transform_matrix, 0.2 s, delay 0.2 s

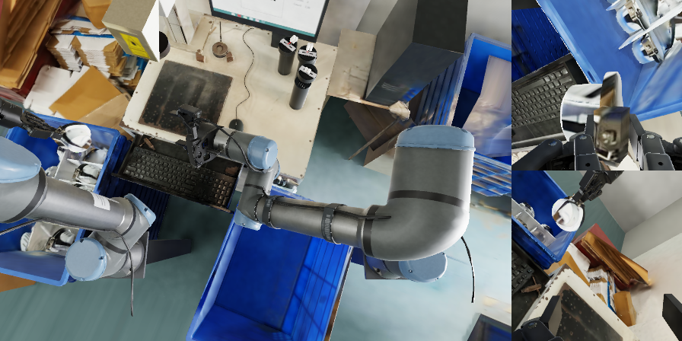R 373 239 283, 37 86 -34, 65 2 76, 88. L 405 690 148, -7 -42 -91, 66 66 -35, 31. Camera 70 2 979, 24 0 -97, 1 -100 0
right matrix: -0.661 0.655 0.366 0.373 0.502 0.024 0.864 0.239 0.557 0.755 -0.345 0.283; gripper: 0.088
left matrix: -0.749 0.659 -0.069 0.405 0.622 0.663 -0.416 0.690 -0.229 -0.355 -0.907 0.148; gripper: 0.031

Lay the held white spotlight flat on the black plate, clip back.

right matrix: -0.856 0.442 0.268 0.372 0.333 0.075 0.940 0.368 0.395 0.894 -0.212 0.229
left matrix: -0.517 0.828 -0.217 0.420 0.707 0.270 -0.654 0.571 -0.483 -0.492 -0.725 0.203; gripper: 0.000
